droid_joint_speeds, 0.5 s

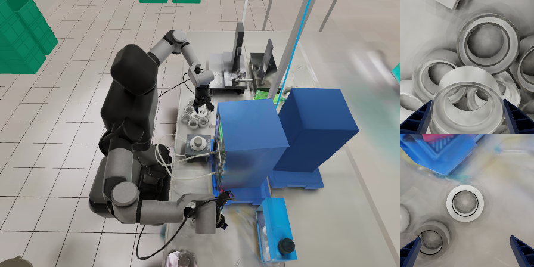R joints -45 -97 46 -85 68 -68 39, 378 -446 164, 18 21 -96, 76 -64 0, 89. L joints -81 80 -90 -117 -94 -66 -94, 316 261 82, 0 1 -100, -80 -60 0, 68. Camera 320 -664 1143, -1 57 -82, 100 2 0

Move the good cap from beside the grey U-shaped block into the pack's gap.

[0.00, 0.00, 0.00, 0.00, 0.00, 0.00, 0.00, 0.12, 0.21, 0.45, -0.03, 0.32, 0.25, 0.20, 0.66, 0.73]
